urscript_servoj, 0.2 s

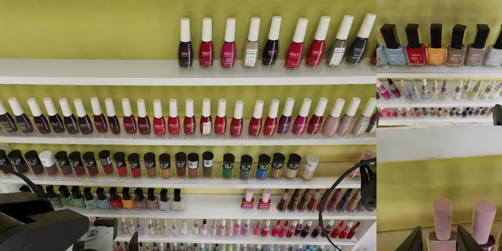R joints -28 112 40 66 -25 -2, 455 -408 73, 99 -4 -9, -4 -100 -1, 30. L joints -22 129 17 89 -20 -9, 357 170 -70, 93 0 -38, 0 -100 0, 97. Camera 66 -16 503, 77 3 -63, 2 -100 -1
servoj([-0.4862, 1.9589, 0.6995, 1.1523, -0.4388, -0.0392]) # right
rq_move(177) # right
servoj([-0.3813, 2.2510, 0.2891, 1.5512, -0.3498, -0.1500]) # left
rq_move(4) # left

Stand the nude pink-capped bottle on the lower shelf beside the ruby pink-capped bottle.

servoj([-0.4931, 1.9722, 0.7062, 1.1379, -0.4555, -0.0387]) # right
rq_move(173) # right
rq_move(1) # left
